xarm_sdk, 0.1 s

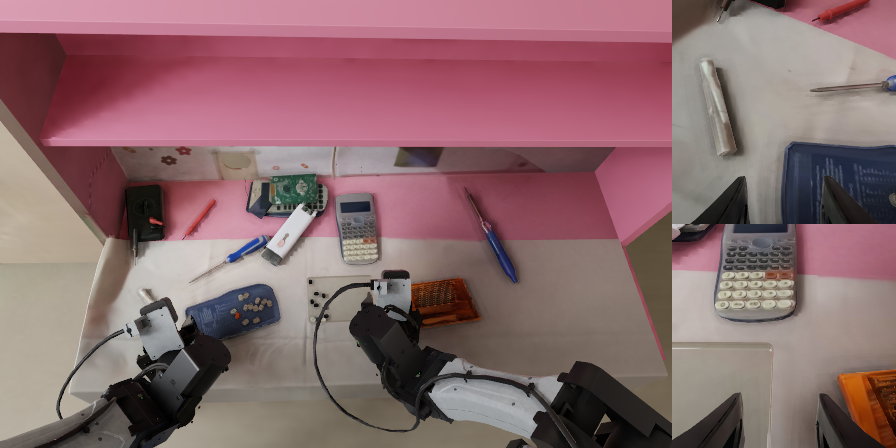R 301 -136 48, 83 1 -56, 2 -100 1, 38. L 257 208 48, 80 18 -57, 34 -92 20, 37. Camera 2 -6 858, 49 -6 -87, -4 -100 5
right.set_servo_cartesian([300.8, -135.9, 48.2, 179.1, -56.0, 1.9])
right.set_gripper_position(328)
left.set_servo_cartesian([256.7, 208.2, 47.6, 161.0, -52.8, 35.9])
left.set_gripper_position(319)

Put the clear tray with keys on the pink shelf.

right.set_servo_cartesian([302.2, -134.3, 46.0, 179.2, -56.0, 1.9])
right.set_gripper_position(327)
left.set_servo_cartesian([257.9, 208.2, 46.2, 160.9, -53.2, 36.4])
left.set_gripper_position(314)
